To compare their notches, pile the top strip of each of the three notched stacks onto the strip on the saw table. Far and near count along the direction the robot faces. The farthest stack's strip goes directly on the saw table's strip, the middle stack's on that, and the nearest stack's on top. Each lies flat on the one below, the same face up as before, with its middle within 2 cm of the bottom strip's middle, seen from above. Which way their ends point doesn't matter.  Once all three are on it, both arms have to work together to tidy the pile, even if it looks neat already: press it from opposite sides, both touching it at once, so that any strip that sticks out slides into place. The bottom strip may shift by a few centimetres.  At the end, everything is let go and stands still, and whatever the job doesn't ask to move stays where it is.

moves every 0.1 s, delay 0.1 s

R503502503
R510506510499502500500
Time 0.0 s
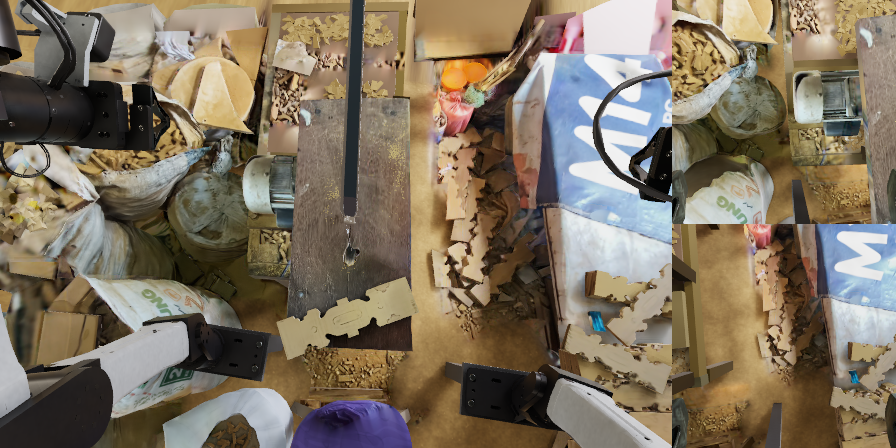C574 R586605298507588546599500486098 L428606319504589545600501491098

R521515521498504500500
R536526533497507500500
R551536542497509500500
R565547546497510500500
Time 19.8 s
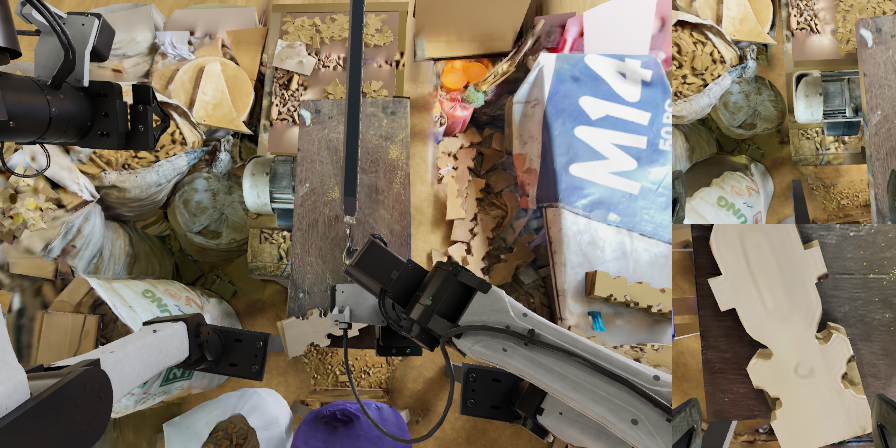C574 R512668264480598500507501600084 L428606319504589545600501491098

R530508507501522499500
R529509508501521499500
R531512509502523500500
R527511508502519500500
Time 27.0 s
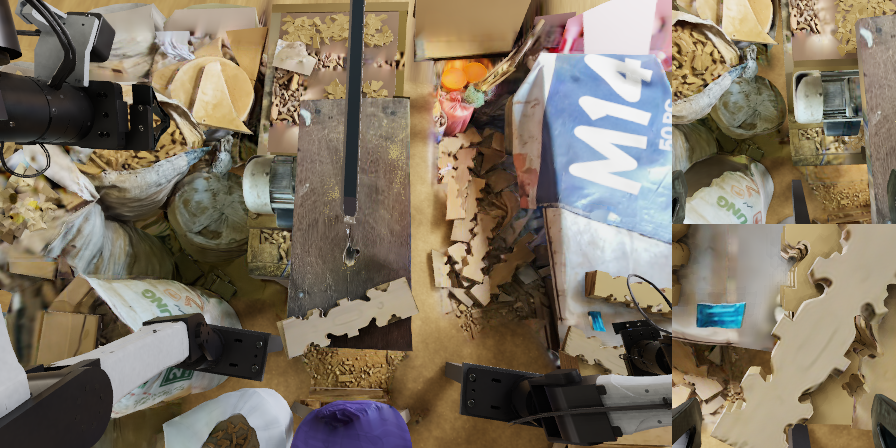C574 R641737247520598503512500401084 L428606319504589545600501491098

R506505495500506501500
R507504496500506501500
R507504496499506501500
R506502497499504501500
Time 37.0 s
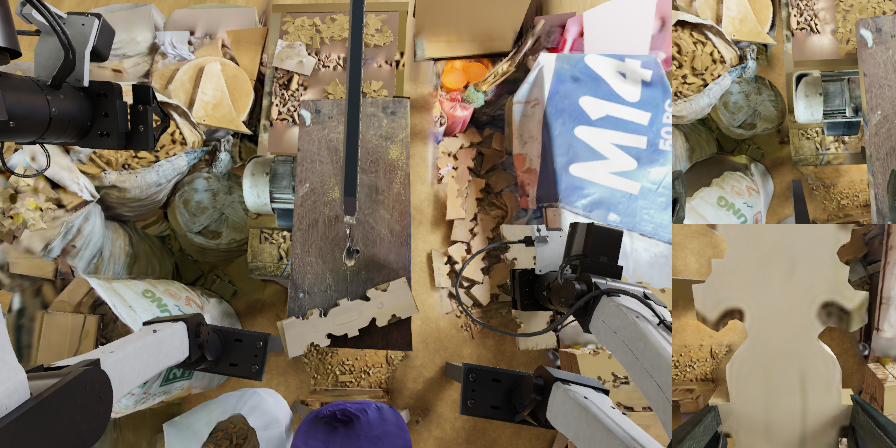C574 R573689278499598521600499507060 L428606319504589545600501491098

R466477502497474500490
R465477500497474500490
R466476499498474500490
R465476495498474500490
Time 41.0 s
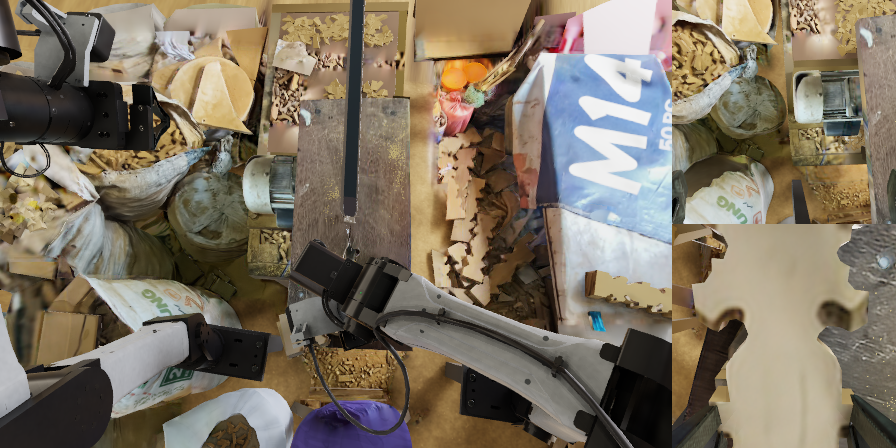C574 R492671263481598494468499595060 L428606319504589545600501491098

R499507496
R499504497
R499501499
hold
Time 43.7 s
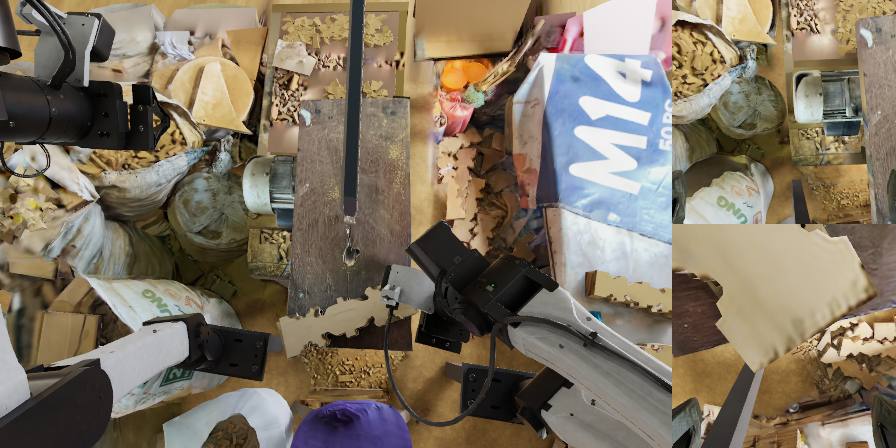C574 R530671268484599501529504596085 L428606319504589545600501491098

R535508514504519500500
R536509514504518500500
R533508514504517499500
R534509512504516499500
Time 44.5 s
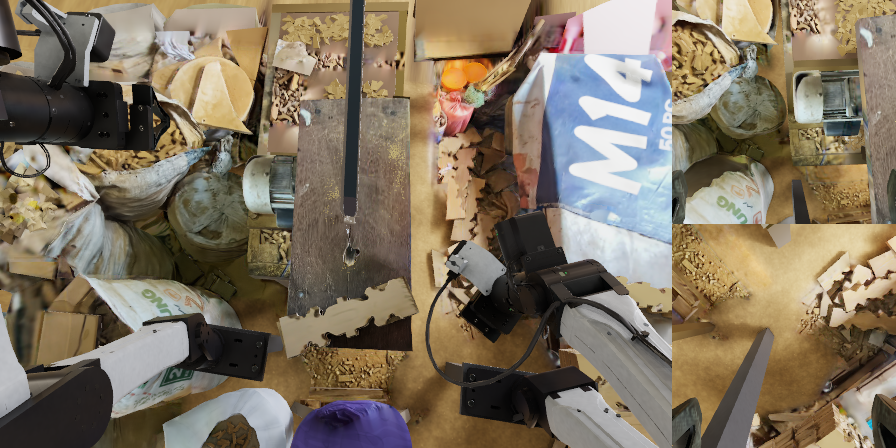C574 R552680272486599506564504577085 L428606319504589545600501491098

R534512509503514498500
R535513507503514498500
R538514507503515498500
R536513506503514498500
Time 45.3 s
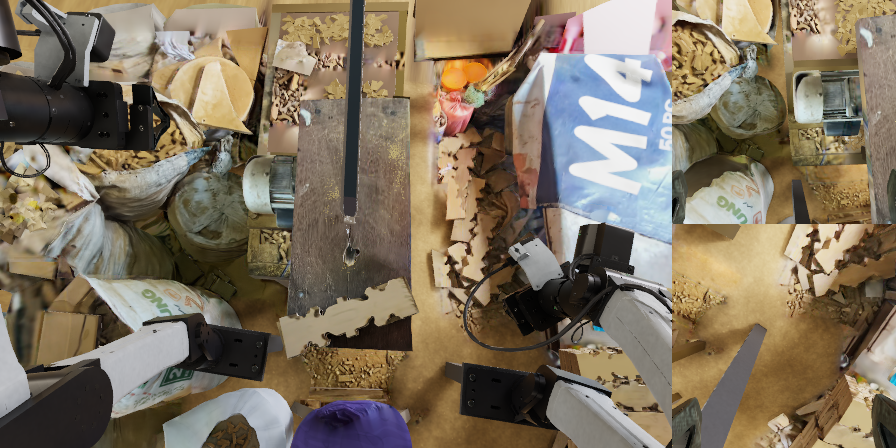C574 R574690272491599510589503546085 L428606319504589545600501491098

R536514495503514498500
R534513495503514498500
R534514492503514497460
R536514491503514497460
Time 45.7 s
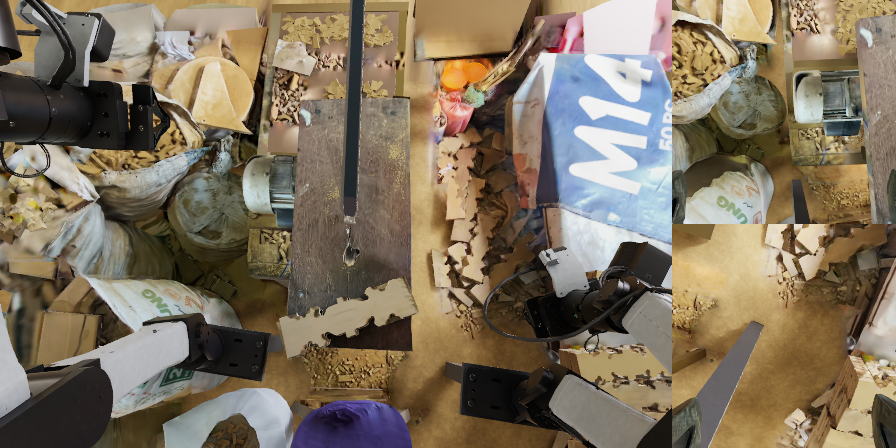C574 R585696268493599511596504527067 L428606319504589545600501491098

R534513491502514497460
R535514490502514497474
R537515489502514497483
R536514489502514497500
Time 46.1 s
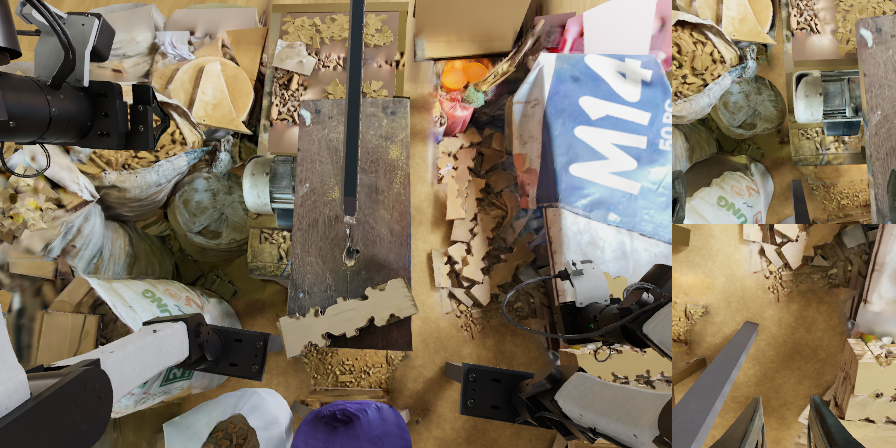C574 R594700263495599511599504511022 L428606319504589545600501491098

R539514490502514496500
R543513492502515495500
R544512492502515494500
R544513489501515495500
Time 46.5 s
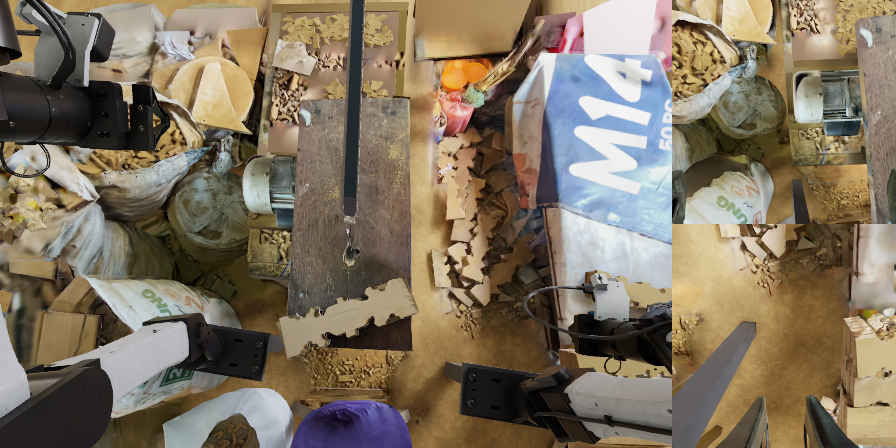C574 R604707257496599512599505489020 L428606319504589545600501491098

R544514486501516495500
R541514485500516496500
R541514484500516496500
R542515483499517496500
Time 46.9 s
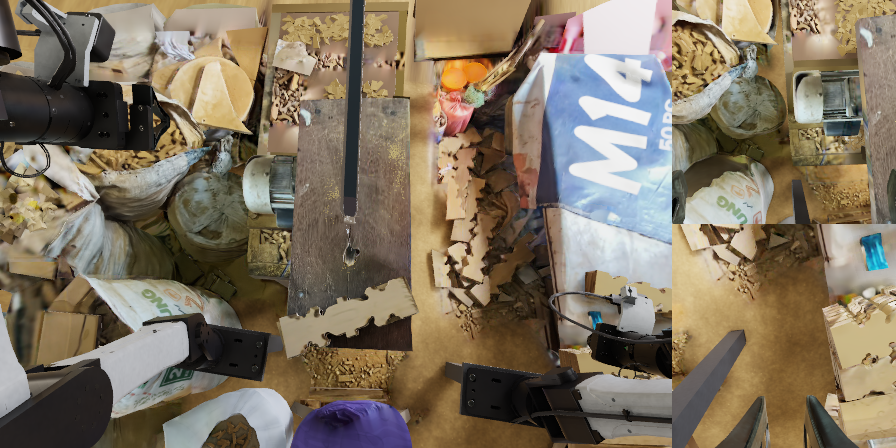C574 R614713252499599512596504473020 L428606319504589545600501491098

R539514483499517497500
R539515481499519497500
R539516479498520498500
R536516480498519498500
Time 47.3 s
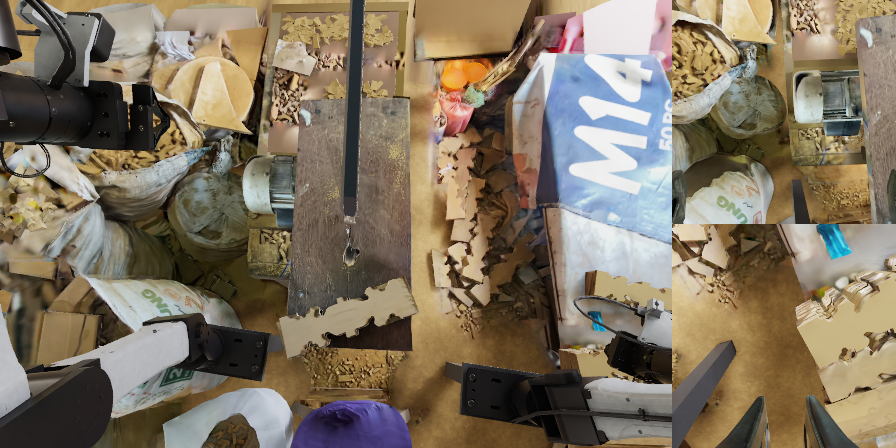C574 R625718247502599513590504457020 L428606319504589545600501491098

R537516479497520498500
R537517478497521499500
R535516478497520499500
R535517476498521499500
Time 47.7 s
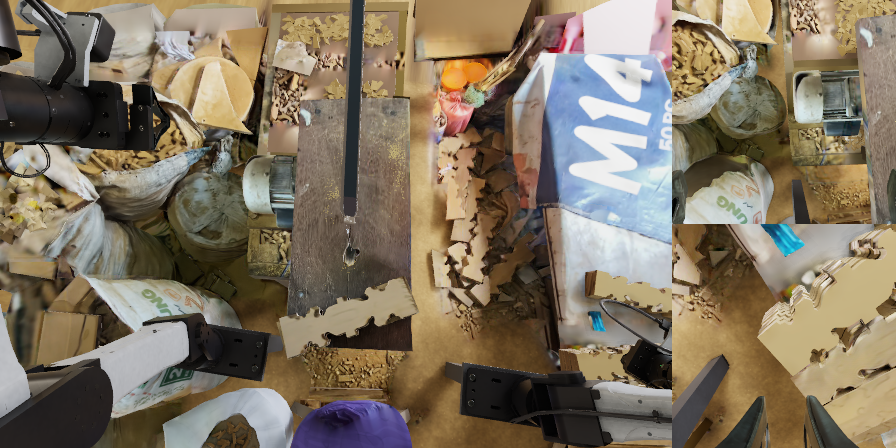C574 R636724242505599511580502441020 L428606319504589545600501491098

R533518475498522500500
R531517477498521501500
R532518476497521501500
R531518476497522502500
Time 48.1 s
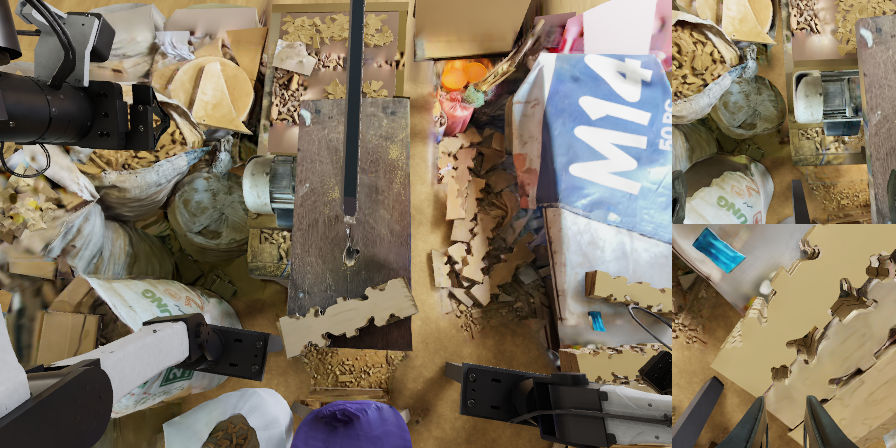C574 R647730236509599510568501427020 L428606319504589545600501491098

R527518476497521503500
R523517476498520503500
R519514478498518503500
R516513481498516503500
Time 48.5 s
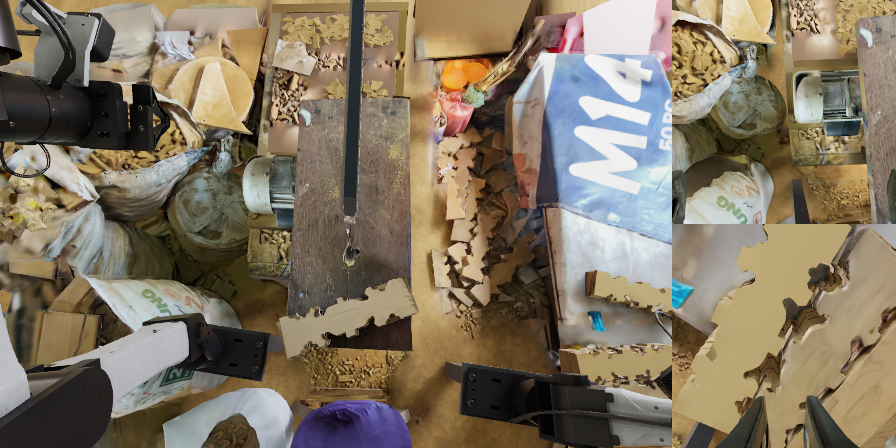C574 R656736231510599508554501416020 L428606319504589545600501491098

R513511483498514503500
R509508486498512503500
R507506487498510503500
R506506488498509503500
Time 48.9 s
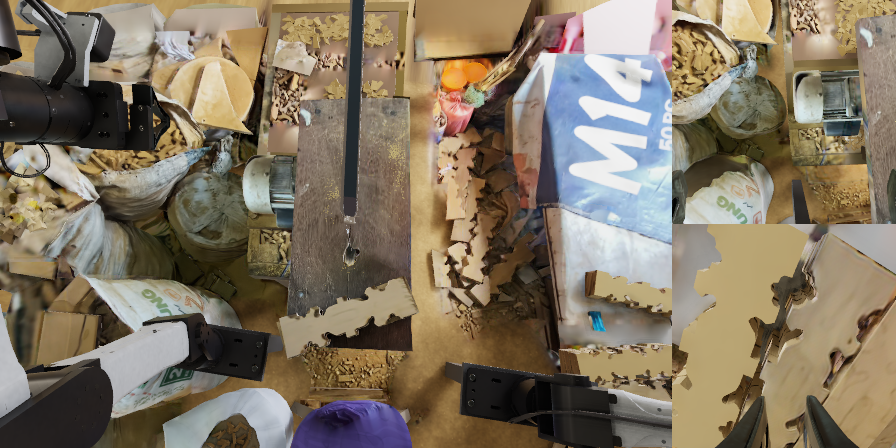C574 R660739228510599507545502411020 L428606319504589545600501491098

R506506488498509502500
R505506487498508502500
R505505487497508502500
R506505487497508502500
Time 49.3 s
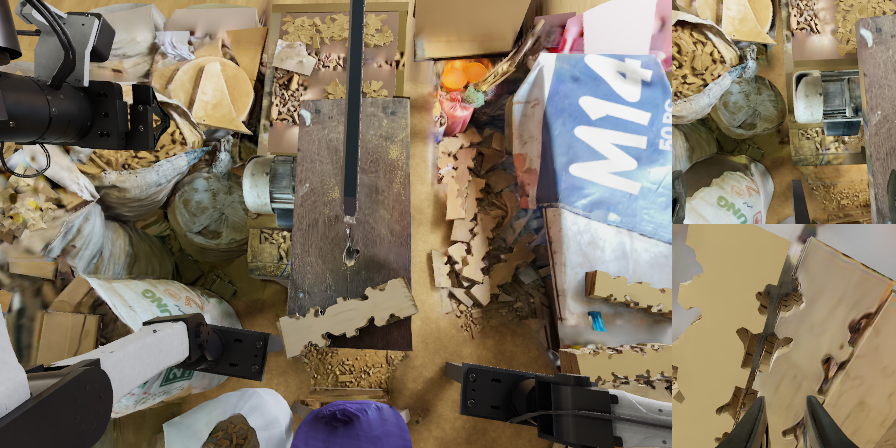C574 R662740227509599507541502409020 L428606319504589545600501491098

R506504489497507502500
R503503490498506502500
R500502491498504502500
R499501491498504502500
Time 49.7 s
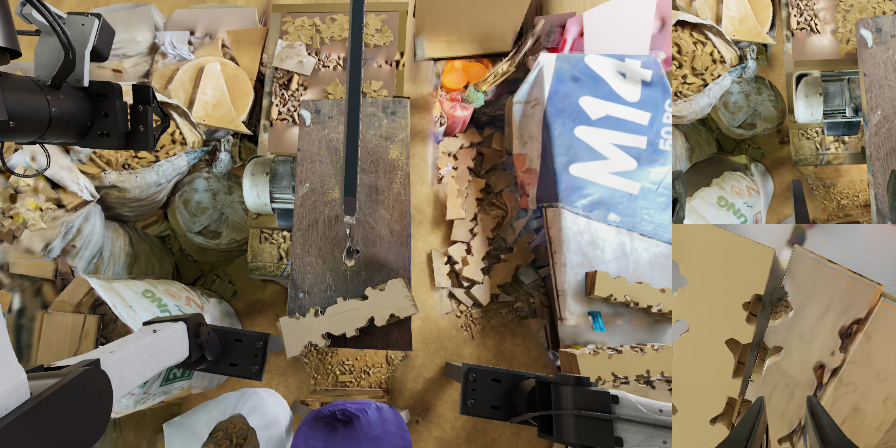C574 R664741226509599506538502408020 L428606319504589545600501491098

R500501492498503501500
R500501492498503501500
R500501493498503501500
R501501495
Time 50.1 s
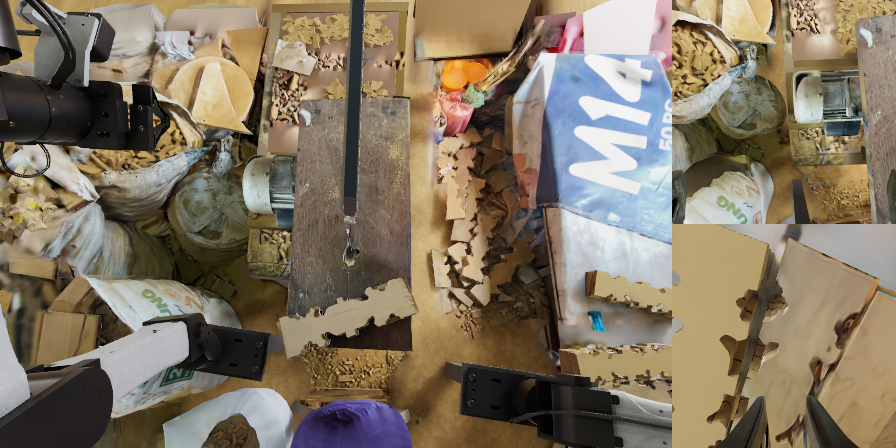C574 R664741225508600505536502407020 L428606319504589545600501491098

R500501498
hold
hold
hold
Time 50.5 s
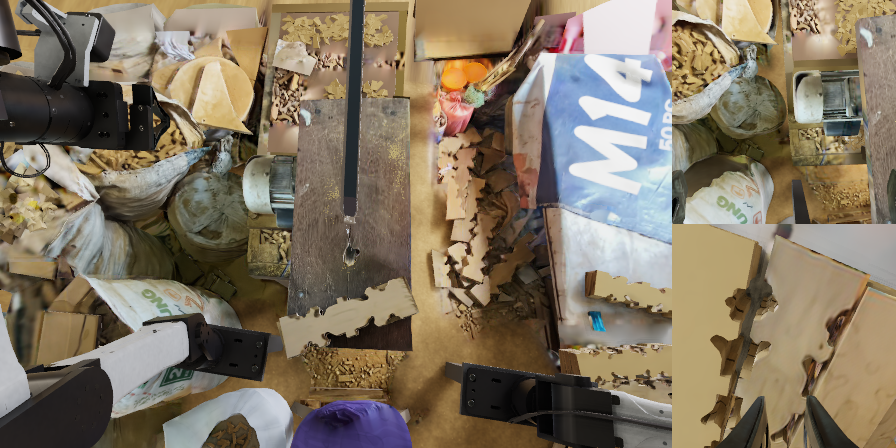C574 R664742223508600503535501406020 L428606319504589545600501491098

hold
R510502500500504501500
R521504500500509503500
R533507499499515504500
R537509500499518506500
R531514500499520508500
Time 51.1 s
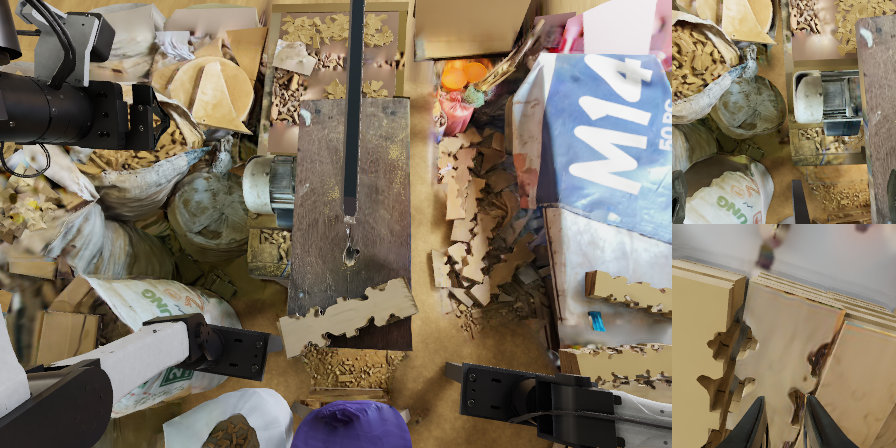C574 R675744222508600502523500403020 L428606319504589545600501491098

R524519502500521510500
R514524504500518511500
R509527504500515510500
R501525505500509509500
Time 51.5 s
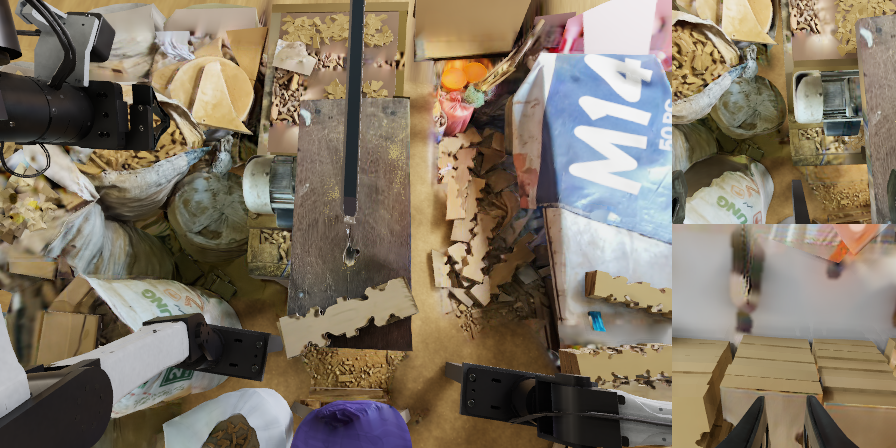C574 R687752221504600501504501400020 L428606319504589545600501491098

R497523505500505507500
R492517505500502506500
R493512505500501504500
R491506504
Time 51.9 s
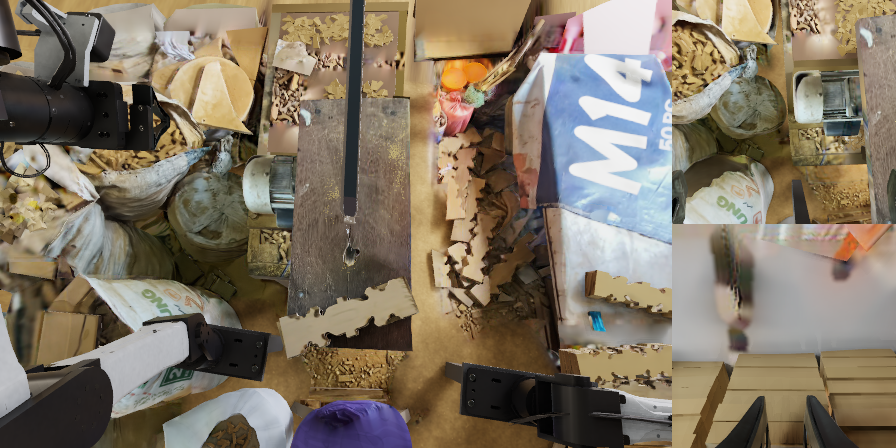C574 R686759221499600501500501400020 L428606319504589545600501491098

R492502504
R489500504
R489495503
R489490503
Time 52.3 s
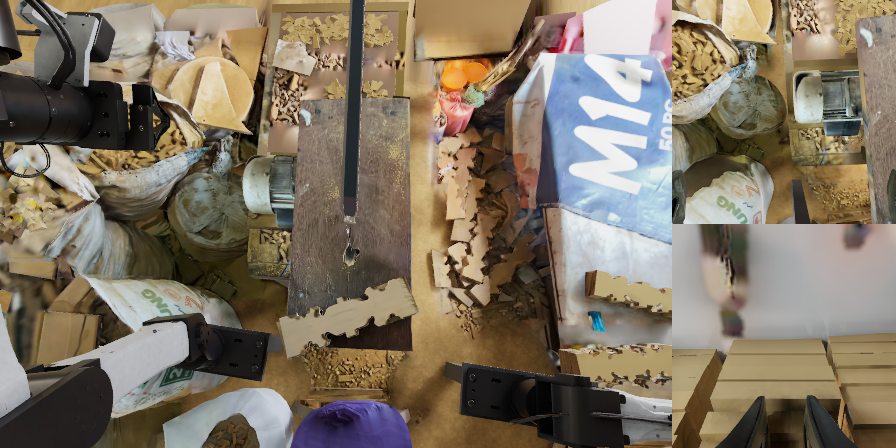C574 R678764222494600502499502400020 L428606319504589545600501491098

R499484502499498495500
R506484501499498494500
R509484501499498493500
R511484500499498493500
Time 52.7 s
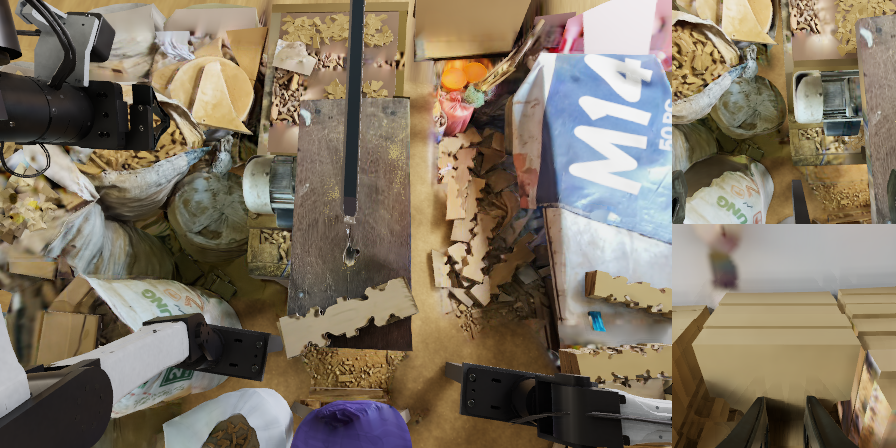C574 R673763222493600502499501400020 L428606319504589545600501491098

R509484500499498494500
R510484500499499495500
R508484500499499496500
R506485500499498496500
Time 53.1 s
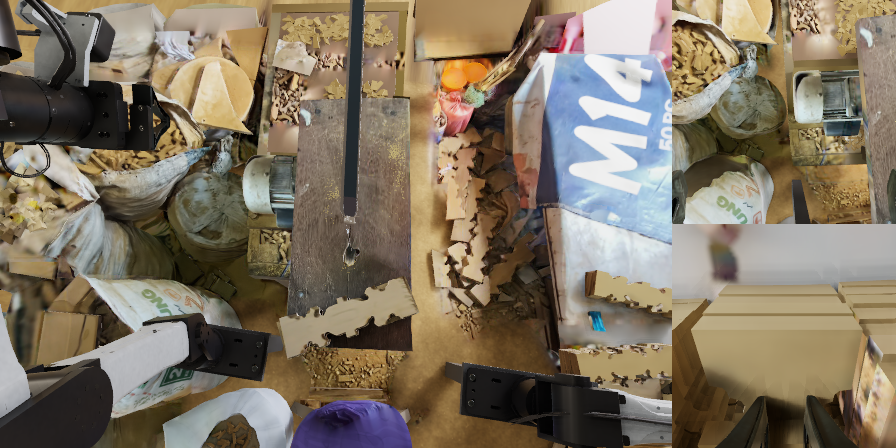C574 R671763222495600501499501400020 L428606319504589545600501491098

R505485500499498496500
R508485500499498496500
R512485500499498496500
R514485500499498496500
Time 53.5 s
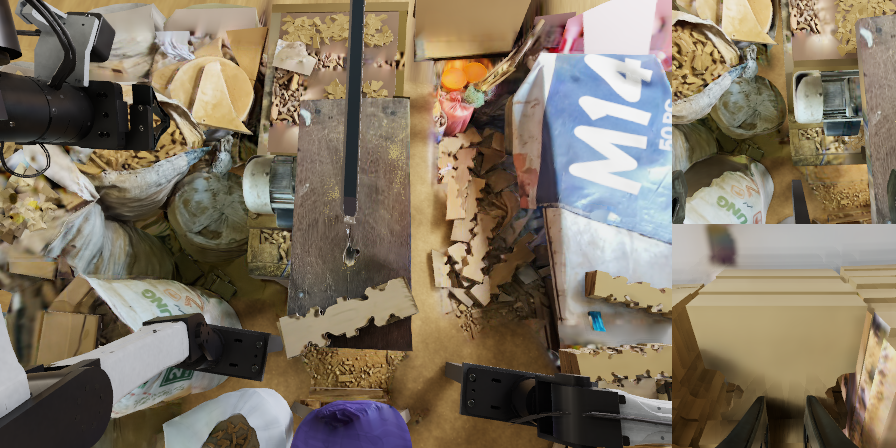C574 R669763222495600501499501400020 L428606319504589545600501491098

R514485500499498496500
R514485500499499496500
R514486500499499496500
R512489500500499497500
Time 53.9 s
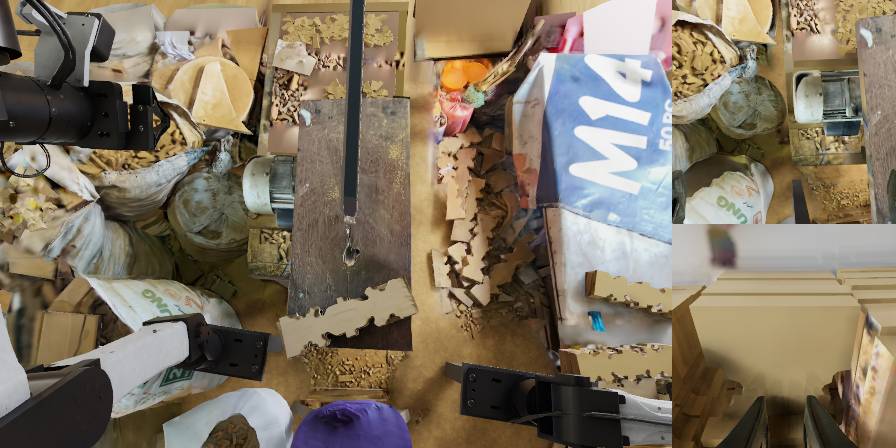C574 R670761222496600501499501400020 L428606319504589545600501491098

R507494501
hold
R499502501
R499502501
